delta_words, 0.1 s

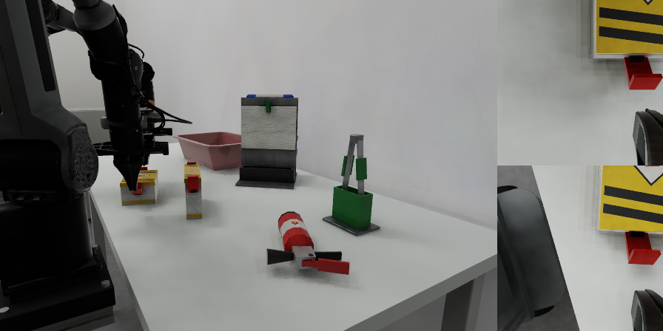R -227 176 623, -6 97 25, 98 0 21, 0. L -269 177 837, 6 96 -26, -98 0 -20, 0. Camera 243, 0 22 97, 100 0 0

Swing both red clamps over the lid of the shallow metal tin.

R right 0 tipaway 0 open 1 L left 2 down 1 away 2 tipaway 0
